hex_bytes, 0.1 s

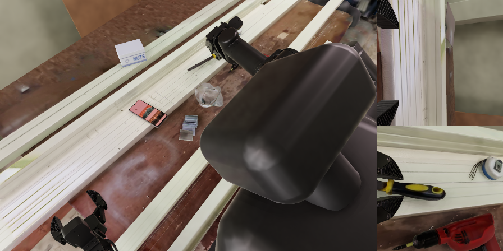R 136 791 929, 9 85 53, 66 34 -66, 26. L -371 759 194, -67 27 69, 72 -1 70, 105. Camera 882, 0 84 54, 100 0 0

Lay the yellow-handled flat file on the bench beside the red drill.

7F1806807800800800FFF800800800800800800000
